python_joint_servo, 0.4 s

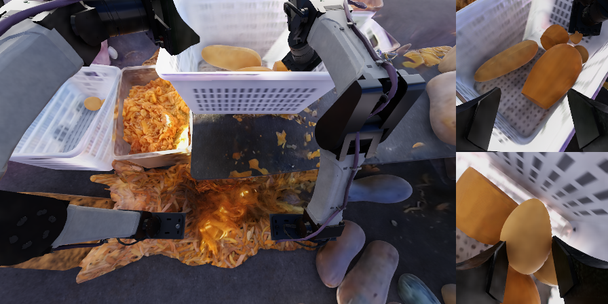R joints 7 134 130 -62 34 56, 533 -252 136, 40 -51 -76, -82 -58 -4, 50. L joints -3 96 90 -12 47 13, 467 108 327, 61 -76 -22, -78 -63 3, 87. Camera 74 1 564, 32 0 -95, 1 -100 0
right.servo_j([0.125, 2.345, 2.266, -1.080, 0.594, 0.971])
right.gripper.move(0.050)
left.servo_j([-0.048, 1.683, 1.571, -0.217, 0.824, 0.219])
left.gripper.move(0.087)

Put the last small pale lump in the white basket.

right.servo_j([0.126, 2.394, 2.321, -1.110, 0.608, 1.052])
right.gripper.move(0.044)
